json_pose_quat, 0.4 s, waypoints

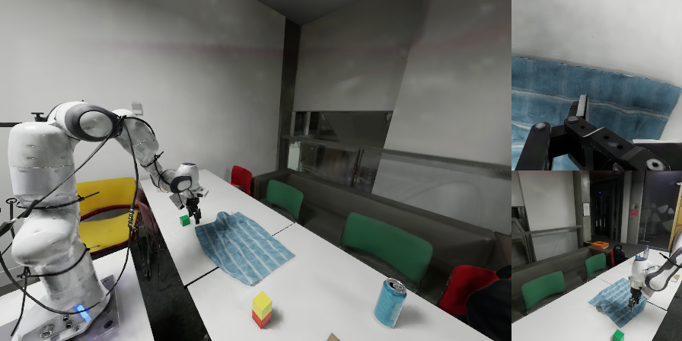R 464 143 123, 0 3 -100, -1 100 3, 88. Camera 158 -706 708, 64 70 -31, 74 -67 3
{"arm": {"position": [0.464, 0.143, 0.123], "rotation": [0.001, -0.004, 1.000, 0.016], "gripper": 0.088}}

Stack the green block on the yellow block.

{"arm": {"position": [0.466, 0.315, 0.098], "rotation": [-0.003, 0.001, 1.000, 0.001]}}
